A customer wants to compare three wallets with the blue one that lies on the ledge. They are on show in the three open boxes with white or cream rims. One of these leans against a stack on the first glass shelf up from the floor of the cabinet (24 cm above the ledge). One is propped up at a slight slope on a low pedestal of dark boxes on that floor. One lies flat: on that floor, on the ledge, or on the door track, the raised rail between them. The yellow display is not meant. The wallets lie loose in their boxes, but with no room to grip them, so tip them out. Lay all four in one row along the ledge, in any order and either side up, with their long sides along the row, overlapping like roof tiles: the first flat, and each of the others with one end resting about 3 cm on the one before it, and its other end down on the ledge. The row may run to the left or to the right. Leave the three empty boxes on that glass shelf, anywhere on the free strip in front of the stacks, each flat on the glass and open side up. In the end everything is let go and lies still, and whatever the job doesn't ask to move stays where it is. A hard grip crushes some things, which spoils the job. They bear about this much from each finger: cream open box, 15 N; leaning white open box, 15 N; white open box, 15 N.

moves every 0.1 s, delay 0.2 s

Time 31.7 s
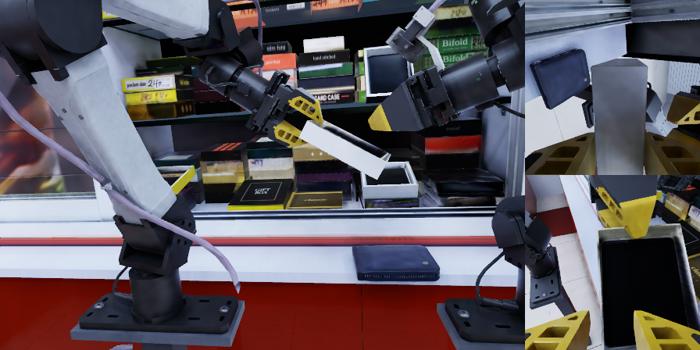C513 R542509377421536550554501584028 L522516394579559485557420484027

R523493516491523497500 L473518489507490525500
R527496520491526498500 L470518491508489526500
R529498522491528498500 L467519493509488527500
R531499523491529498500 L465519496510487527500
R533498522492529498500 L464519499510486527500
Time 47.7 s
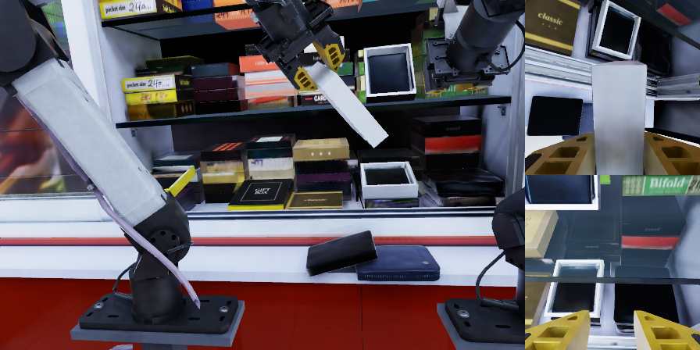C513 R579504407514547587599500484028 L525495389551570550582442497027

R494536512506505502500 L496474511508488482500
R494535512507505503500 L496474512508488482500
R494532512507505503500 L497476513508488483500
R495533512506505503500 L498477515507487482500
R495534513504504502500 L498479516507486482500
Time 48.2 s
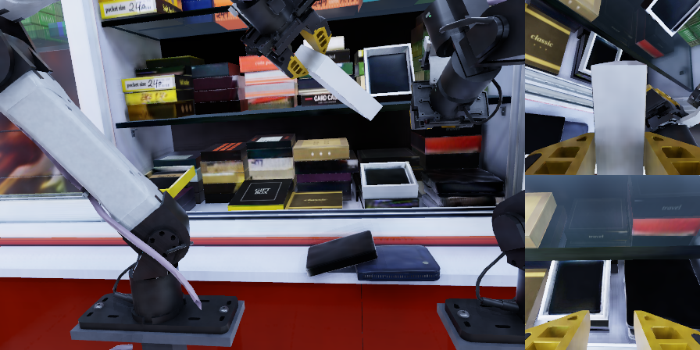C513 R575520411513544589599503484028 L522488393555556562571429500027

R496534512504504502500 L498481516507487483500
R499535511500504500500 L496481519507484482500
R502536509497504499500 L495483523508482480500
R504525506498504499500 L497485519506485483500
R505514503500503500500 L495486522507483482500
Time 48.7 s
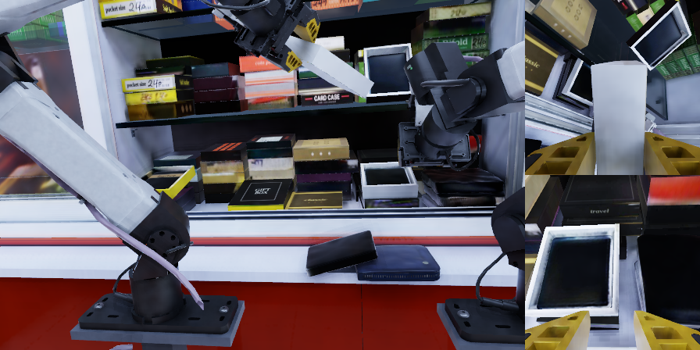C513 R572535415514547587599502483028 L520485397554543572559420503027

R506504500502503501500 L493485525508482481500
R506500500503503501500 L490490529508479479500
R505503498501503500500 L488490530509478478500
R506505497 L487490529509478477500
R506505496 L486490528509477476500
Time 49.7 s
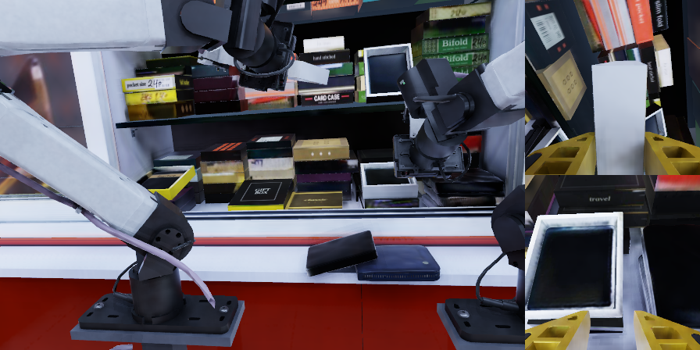C513 R571539417514548587598502483028 L510490417520512597524403507027

R506507496499503499500 L482502521510482478500
R506507496499503499500 L488511519508487483500
R507507496499503499500 L493513515507492486500
R508507496499503499500 L497507510505496489500
R507507496499503499500 L500504507504498491500
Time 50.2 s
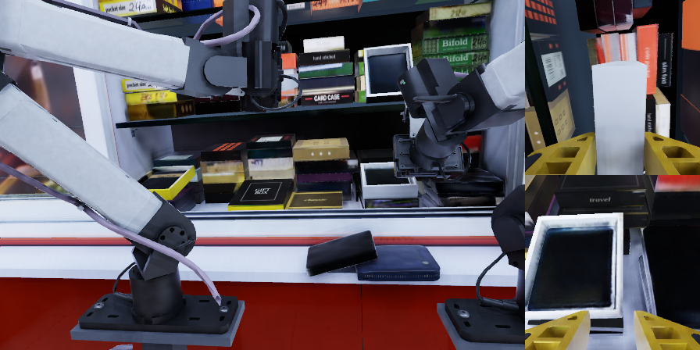C513 R571539417514548587598502483028 L503497425500503600508400503027

R507507496499503499500 L502503506504499492500
R506507496499503499500 L503509506502500495500
R507507496499503499500 L504511505501501496500
R507507496499503499500 L504504503502501496500
R507507496499503499500 L505503503501501496500
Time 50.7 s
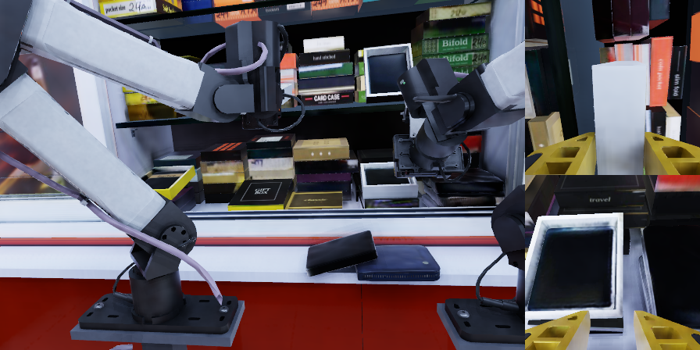C513 R571539417514548587598502483028 L502502428496501600505400501027

R507507496499503499500 L505504503501501497500
R507507496499503499500 L504506503
R507507496499503499500 L503508503500501499500
R506507496499503499500 L504507503
R506507496499503499500 L505504503
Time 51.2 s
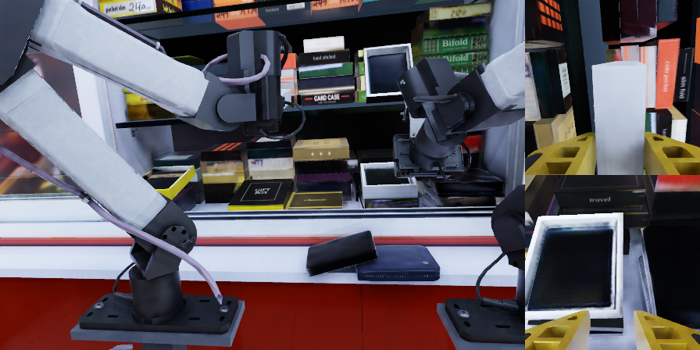C513 R571539417514548587598502483028 L502505428495501600505400501027

R505506496 L505502502
R506505497 L505501502
R506505497 L505501501
R506505497 L505501501
R504505497 L505501501
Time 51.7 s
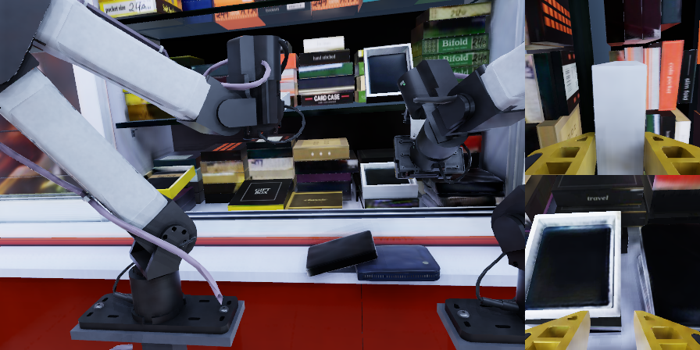C513 R572539417515548587598501482028 L502505429495501600504400501027

R504505497 L505501501
R504504497 L505501501
R504503498 L505501501
R504503498 L505501501
R503502498 L505501501
R503502498 L504501501
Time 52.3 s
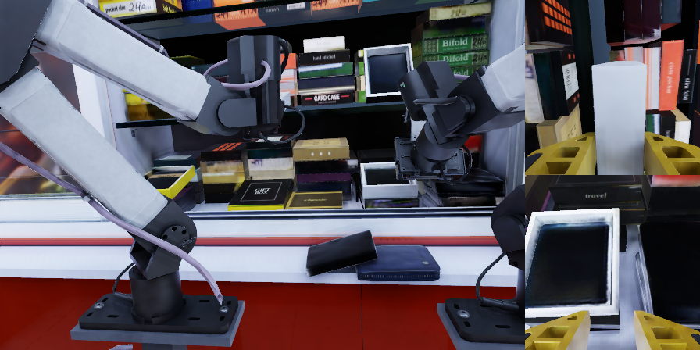C513 R572540416516548586598501482028 L502505429495501600504400501027

R503502498 L503501500
R503502498 L502501500
R503502498
R503502498
R503503498
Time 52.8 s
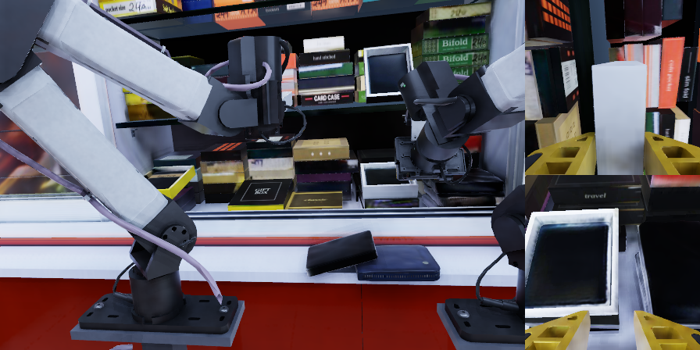C513 R572540416516548586598501481028 L503505429496500600503400501027

R503503499
R502503499
R502503499
R502502499
R502502499
R502502499
R502502499
R502502499
R502502499 L501501500499500500540
R502502499 L501501500499500500540
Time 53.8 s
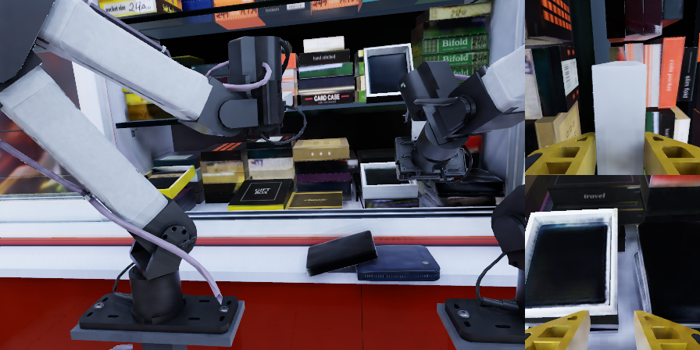C513 R572540416516548586598501481028 L503505429496500600503400501027

R501502499 L500500500500500500531
L499499500500500501509
L499499500500500501505
hold
hold
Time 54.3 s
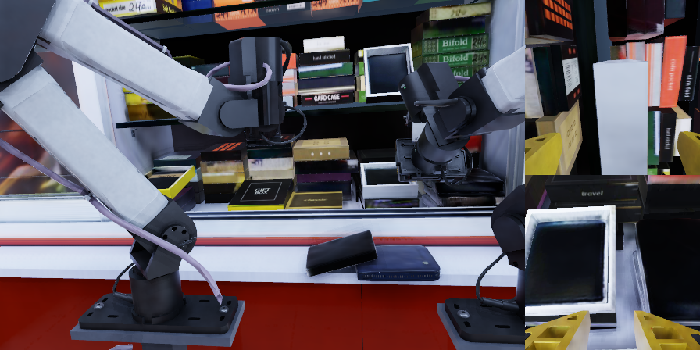C513 R573540416517548586598501480028 L503506429497501600503400501075

hold
L496500495499498502500
L492502491498496503500
L491499483498497504500
L490497476499497503500
L492488477499498503500
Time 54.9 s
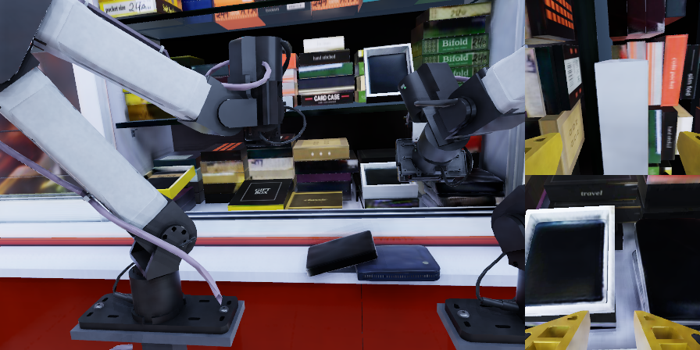C513 R573540416517548586598501480028 L503506427497502600504400502075

L492481482499498503500
L493473490500497501500
L495463494501497498500
L495471496501497498500
L496482497
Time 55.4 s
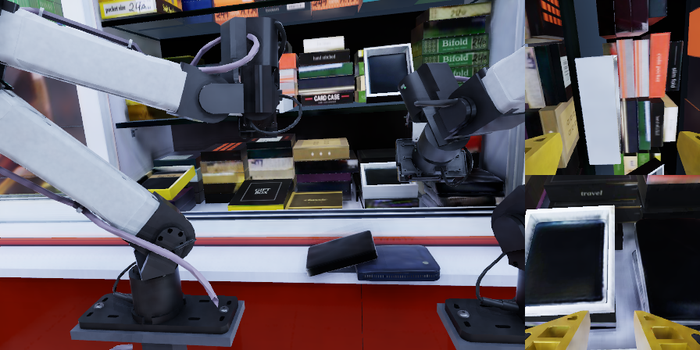C513 R573540416517548586598501480028 L502499421499501600504400501075

L496492498
L496494499
L497492499
L497492499
L497491499
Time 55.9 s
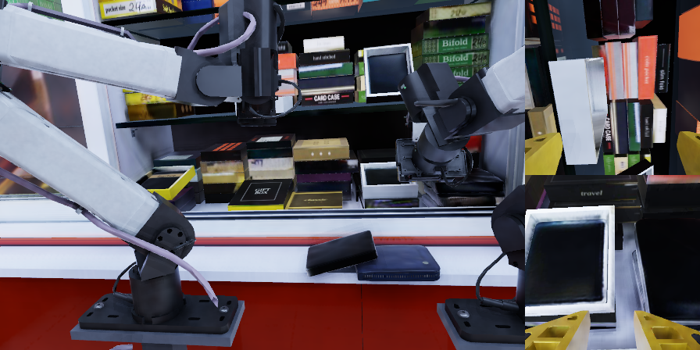C513 R573540416517548586598501480028 L502496420498501600505400502075

L497491499
L497491499
L497491499
L497491499501498498500
L498492499
L498494499
L499496499
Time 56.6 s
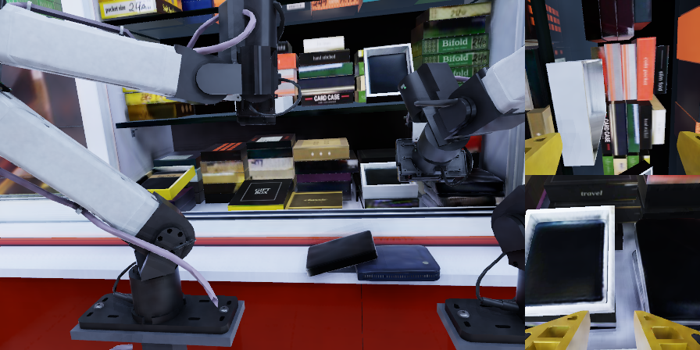C513 R573540416517548586598501480028 L501495420497501600504400501075

L499496499
L499496499
L499496499
L499496499
L499496499
L499496499
L499496499
L499496499
L500497499
hold
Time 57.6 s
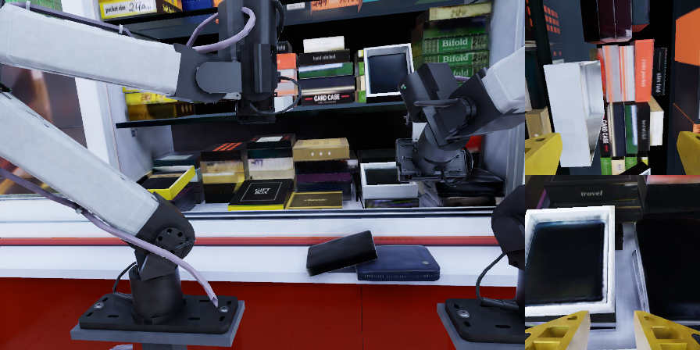C513 R573540416517548586598501480028 L501494420496501600504400501075

hold
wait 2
L503499503500502499500
L505498507501504499500
L506498514501504499500
L506498520501503499500
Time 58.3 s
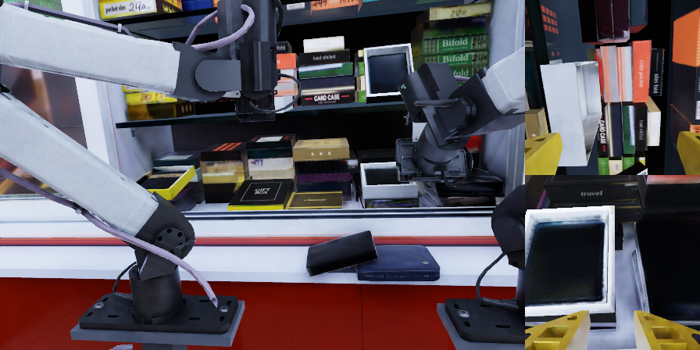C513 R573540416517548586598501480028 L501494420496501600503400501075

L507497524501503498500
L510498526501503499500
L510497525501503498500
L509497525501503498500
L505496519501502498500
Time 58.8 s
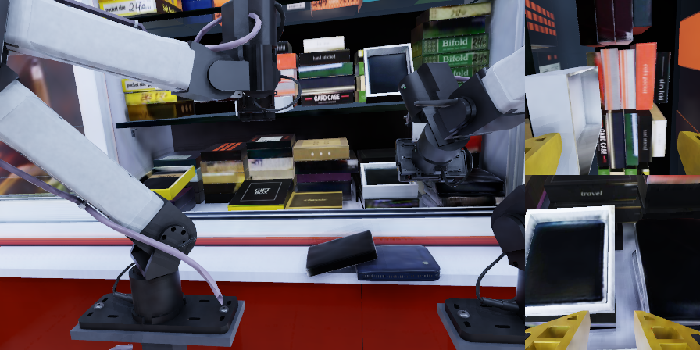C513 R573540416517548586598501480028 L502495429495502600505400502075

L502497514501500499500
L498497500500499500500
L494496490500498501500
L492492481
L491490477
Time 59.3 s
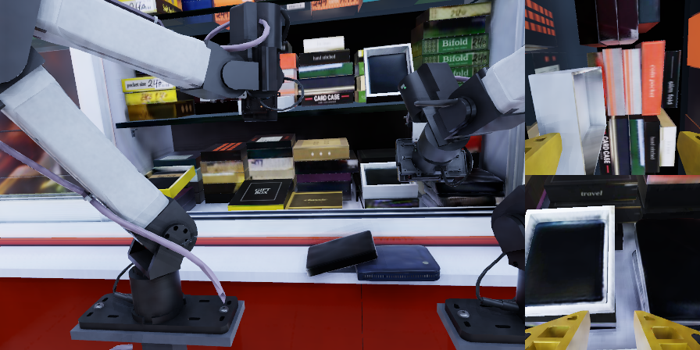C513 R573540416517548586598501480028 L502495433494503600506400503075

L491492479
L491495483500497502500
L494494482500499500500
L497491479501501499500
L497492484
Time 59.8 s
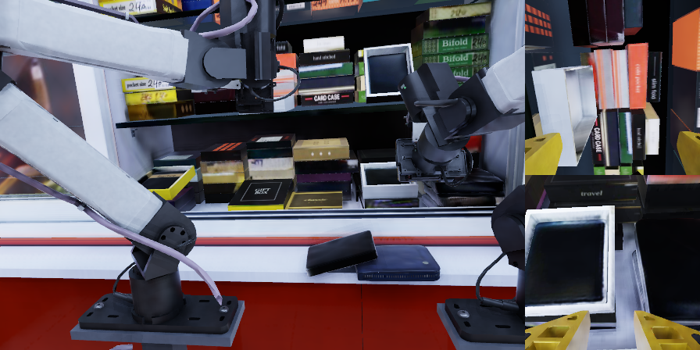C513 R573540416517548586598501480028 L501491424495501600504400502075

L496495492
L496500499
L498502501
L499502501
hold
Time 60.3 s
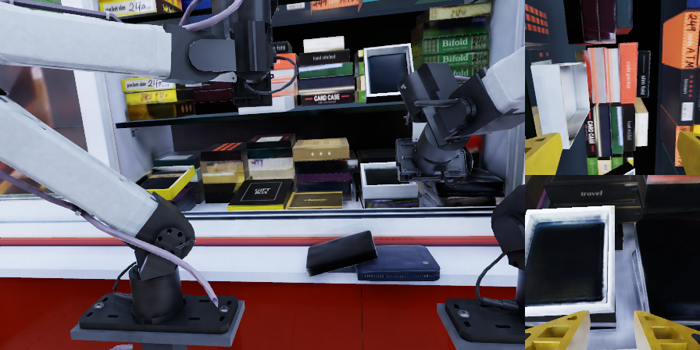C513 R573540416517548586598501480028 L500488419497500600502400500075

hold
L500502501
L500502501
hold
R499496505502499501500
R498493510505499501500
R498495516506499501500
R499498521505499500500
R500504522503498500500
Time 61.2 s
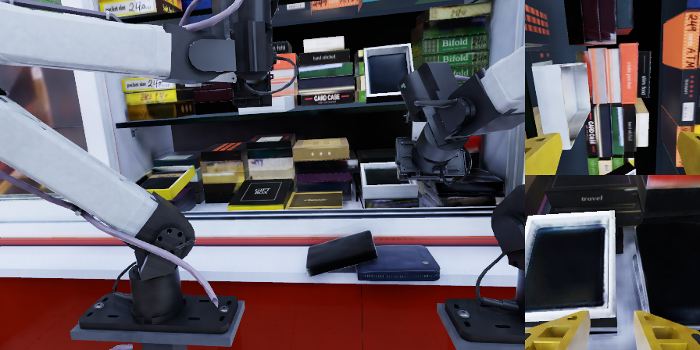C513 R573540417517546587598502480028 L500488419497500600502400500075

R501504520503498500500
R499501517503497500500
R498500514503497500500
R498501512501497500500
R499502510
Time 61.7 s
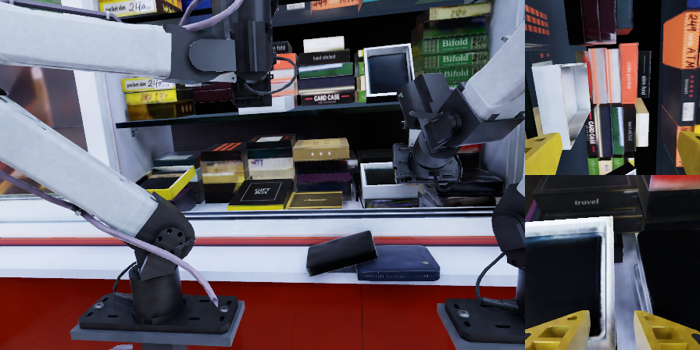C513 R574543424518545587598502478028 L500488419497500600503400500075

R500502510
R500504509499498499500
R500507507497499499500
R500508505496499499500
R500507503496498499500
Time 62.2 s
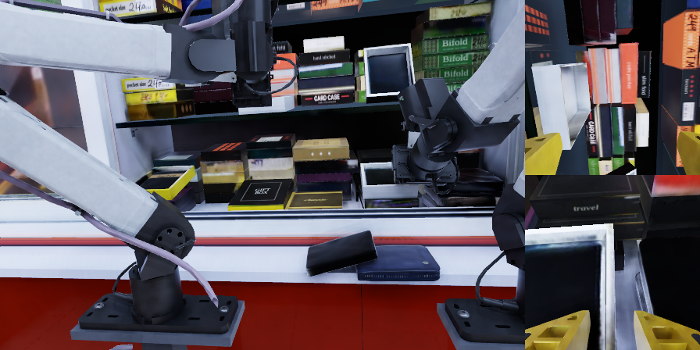C513 R575544426519543588598502478028 L500488419497500600503400500075

R499507501496498499500
R499507501496498499500
R499507500496498499500
R499507500496498500500
R499507500496498500500
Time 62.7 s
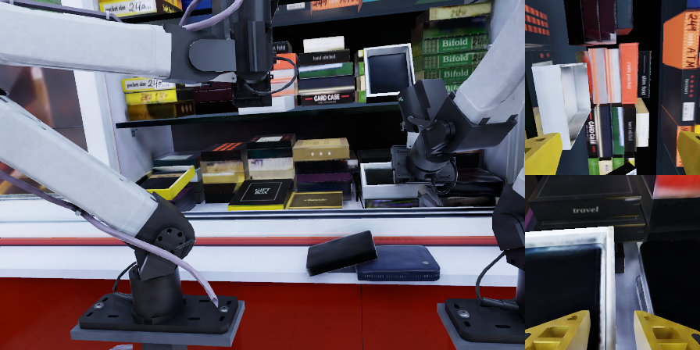C513 R575544427519543588598502479028 L500488419497500600503400501075

R499507500496498500500
R499507500496499499500
R499507500496499499500
R499507500496498499500
R499507500496498499500
R499507500496498500500
R499507500496499500500
R499507500496499500500
R499507500496498499500
R499507500496498499500
R499507500496498499500
R499507500496499500500
R499507500496499500500
R499506500496499500500
R499506500496499499500
R499506500496499499500
R499506500496499500500
R499506500496499500500
R499506500496498500500
R500507494494499499500
R501509488492500498500
R500506479492502498500
R498502471492502498500
R492497468494504498500
R488492469497505499500
R479492477499504500500
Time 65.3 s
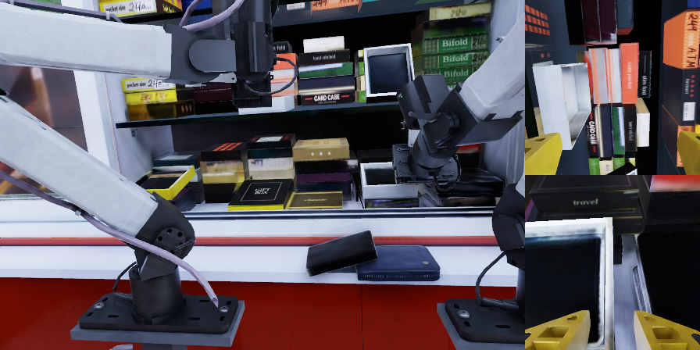C513 R574543423519546587598500478028 L500488419497500600503400501075

R474491486501505500500
R481490495502505501500
R481489502503505501500
R482491506503505501500
R478492507502504500500
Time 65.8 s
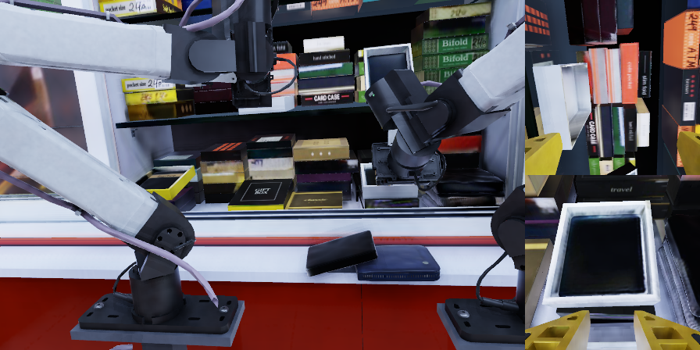C513 R562541416517547587598500481028 L500488419497500600503400501075

R480491507502503501500
R485490506503503501500
R488491505503502501500
R489493504
R489493504
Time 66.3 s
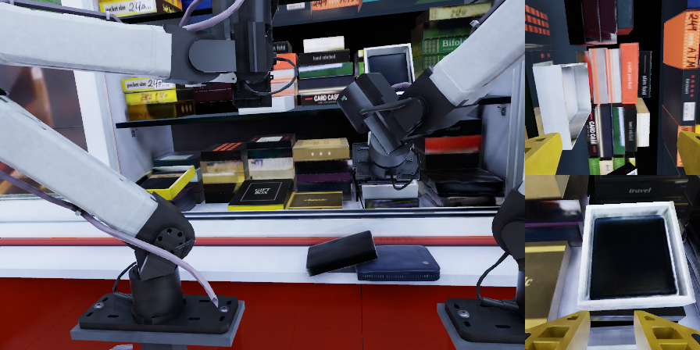C513 R555541418518547586598500479028 L500488419497500600503400501075

R489491505502501501500
R489491505
R489491505
R491493503
R494494502
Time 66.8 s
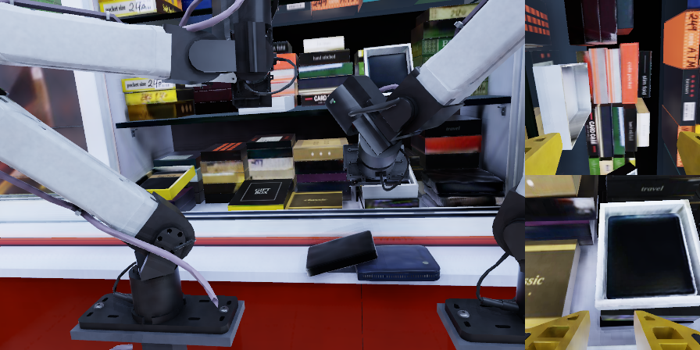C513 R551541419518547586598500480028 L500488419497500600503400501075

R497493502
R498493502
R498493502
R498493502
R498492502
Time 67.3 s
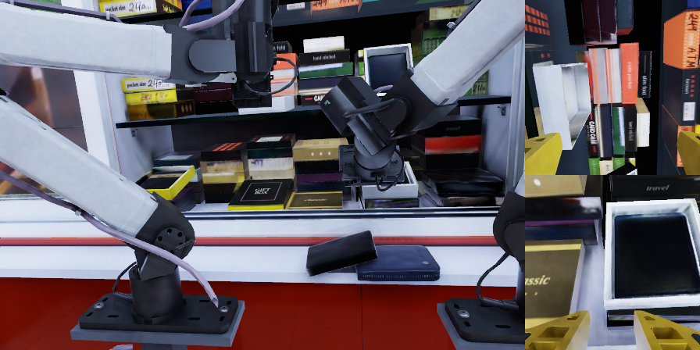C513 R550541419518547586598500480028 L500488419497500600503400501075

R498492502
R498494501
R499496500
R499497500
R499497501
R499496501
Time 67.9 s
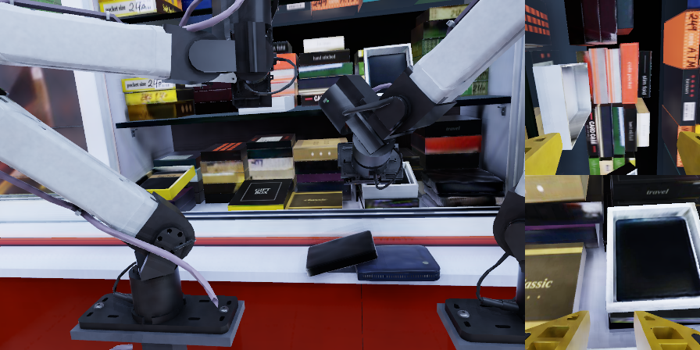C513 R549540419518547587598500479028 L500488419497500600503400501075

R499496501
R499496501
R499496501
R499496501
R499496501
R499496501
R500497500
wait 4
R497499504501498501500
R495498508502497502500
R495500516502497503500
R496504521502497502500
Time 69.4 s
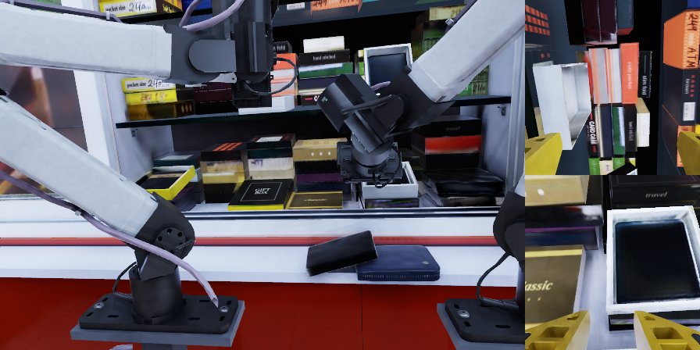C513 R549539420519546587598500479028 L500488419497500600503400501075

R499507524501497502500
R499505524502497502500
R498502521502496502500
R497501518502496502500
R497500515502497502500
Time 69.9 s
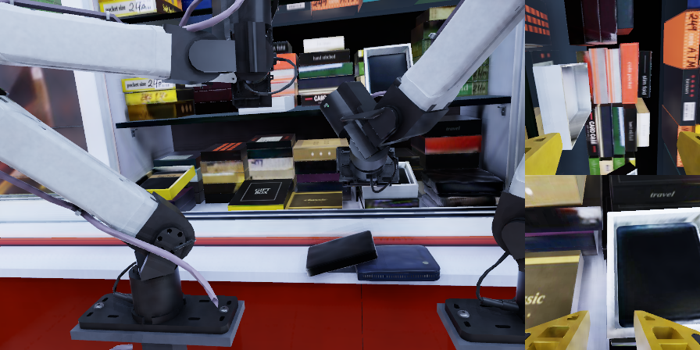C513 R550543426519546587598500479028 L500488419497500600503400501075

R497501514501497502500
R498502513
R498500510
R499501509501498501500
R500502509
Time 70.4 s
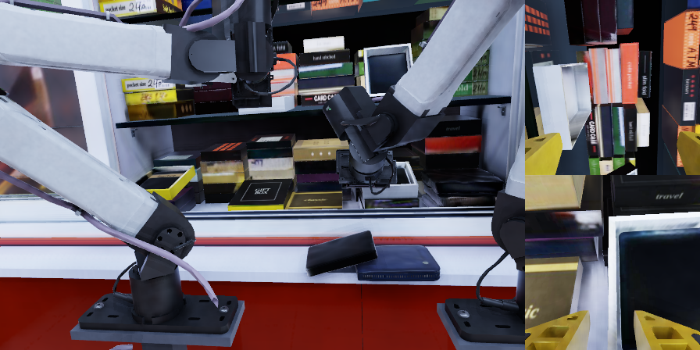C513 R551545430518546587598500479028 L500488419497500600503400501075

R500503508500499500500
R500501507
R499501504
R500501503
R500501503
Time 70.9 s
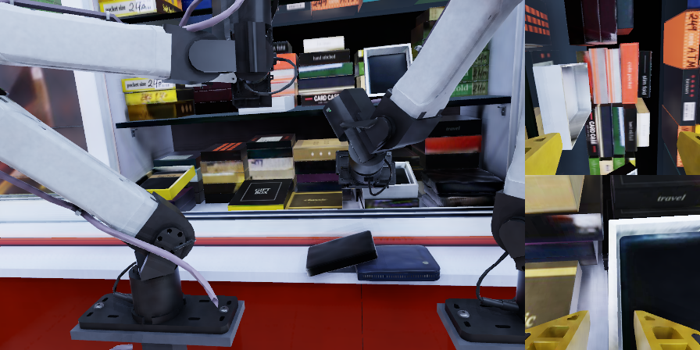C513 R551545431519545587598500479028 L500488419497500600503400501075

R500501503
R500501503
R500501503
R500501503
R499501503
R499501502
R498501501
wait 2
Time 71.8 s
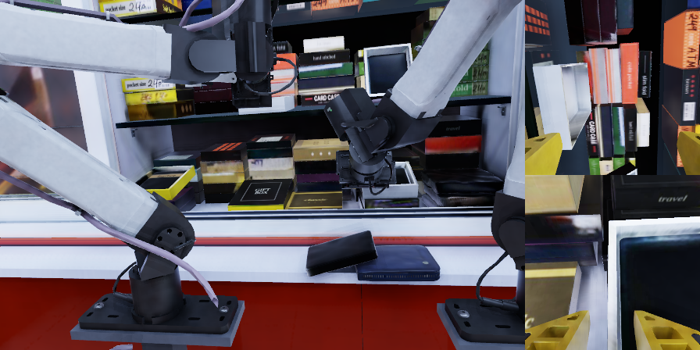C513 R551546432518546587598500479028 L500488419497500600503400501075

R499501500500499501479
R499501500500499501479
R499501500500499501490
hold
hold
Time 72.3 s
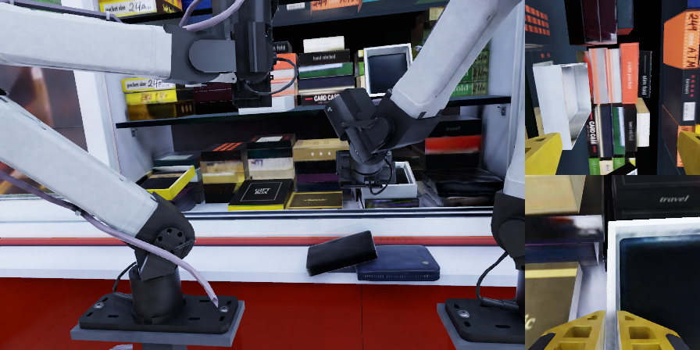C513 R551545432518546587598500480006 L500488419497500600503400501075

hold
hold
hold
hold
hold
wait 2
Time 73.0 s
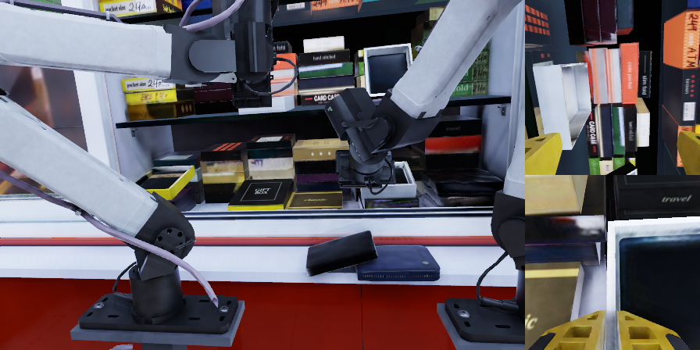C513 R551545432517546587598501481006 L500488419497500600503400501075

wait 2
R503501497499501499500 L507503501498506503486
R505501494498502498500 L514505502497512506486
R505497488498503497500 L518506502494518509492
R506494482498504496500 L519504502493522510500
R508491472498505496500 L519500500493525510500
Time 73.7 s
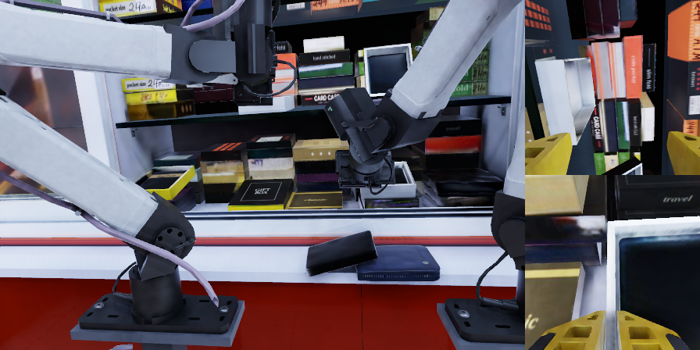C513 R551545432517546587598501481006 L502491420503503600508400503062

R506488464499505496500 L519496497493527510500
R504484458499504496500 L520496494492529510500
R503482456500504496500 L520497491492529511500
R507488467499504496500 L516497491494523508500
R502488471499499498500 L516498487494523508500
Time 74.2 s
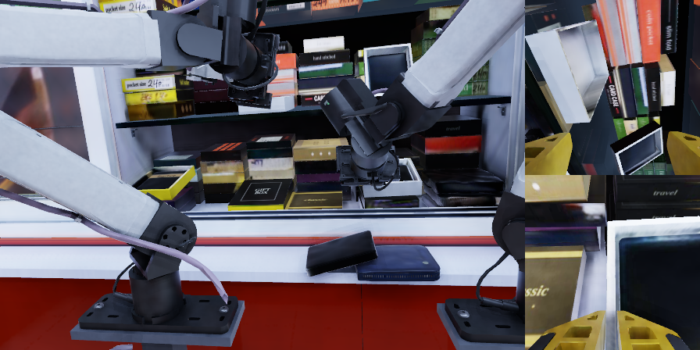C513 R548540420516547587598499482006 L506492421530516594522403510062

R496487473498494500500 L515497486494524508500
R489484475498486502500 L513494484494526508500
R487486479497481503500 L512493482495528508500
R488493482496477502500 L513495478495530509500
R487498482495474500500 L514496476495531509500
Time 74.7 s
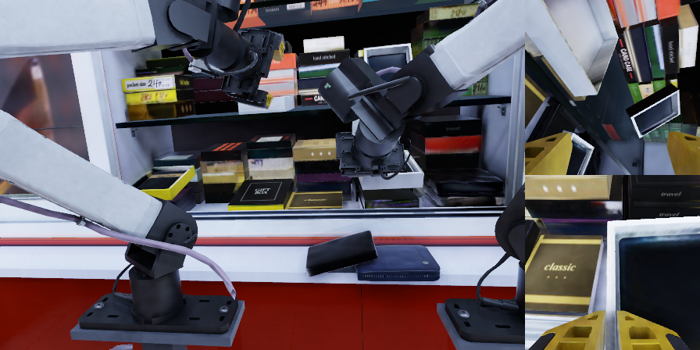C513 R545534411504547588600505493006 L509493418550529582534407512062

R487500482496472500500 L513496473495531508500
R486498482497471501500 L513498473495531508500
R484498479498470501500 L511500473494531508500
R482497477499469502500 L509500472495532507500
R481497475500469502500 L507499472496532505500
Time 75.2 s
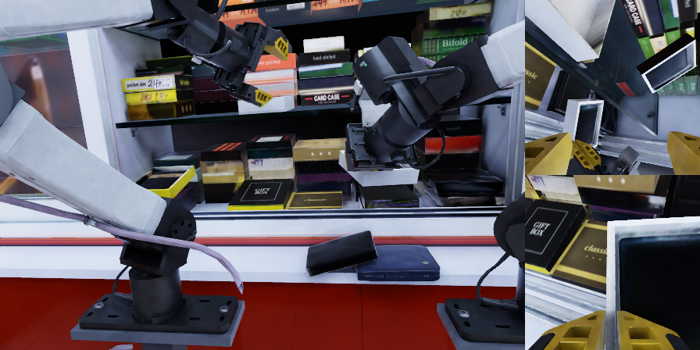C513 R541532406476550583597509523006 L510494412568543560548412508062

R482496473501469503500 L505500471496532504500
R481494471503469503500 L504500470497532503500
R482492470504469504500 L503500470498533502500
R482489469506469504500 L502501469498532500500
R483487469507469505500 L501501470498532499500
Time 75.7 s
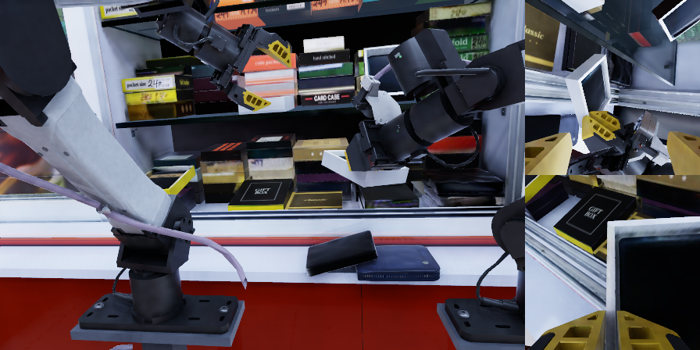C513 R537530398448546572584513553006 L510497406579553531556417500062

R483483468509470505500 L501501471498531497500
R484480467511470506500 L500499473499530496500
R484476467512471507500 L501497479500525494500
R486477469512473507500 L502496484501519494500
R488480473510478506500 L502493489501513494500
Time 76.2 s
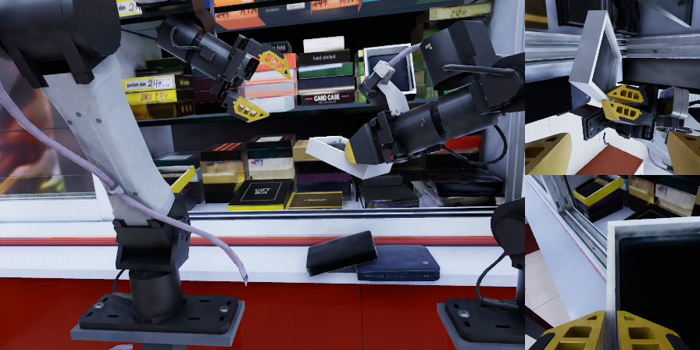C513 R534524390425533558564510577006 L509501400583556499556418487062

R490482476510481505500 L502490492502508494500
R492482479510484505500 L502489495502505495500
R494483482509487505500 L502489496502503495500
R495484484508489504500 L502489498501502496500
R496485486508490504500 L503489499500501496500
